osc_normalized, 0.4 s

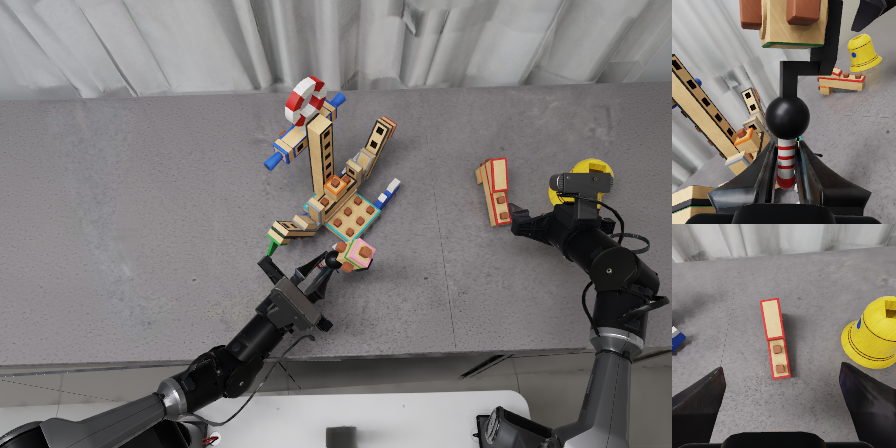R 348 -351 166, 76 5 -65, 1 -100 -6, 93. L 271 16 150, 76 -64 -11, -61 -63 -47, 12. Camera -6 -8 888, 42 1 -91, -2 -100 -2

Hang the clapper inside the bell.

[0.129, -0.263, -0.108, -0.012, 0.057, -0.274, -0.90, 0.000, 0.000, 0.000, 0.000, 0.000, 0.000, 1.00]
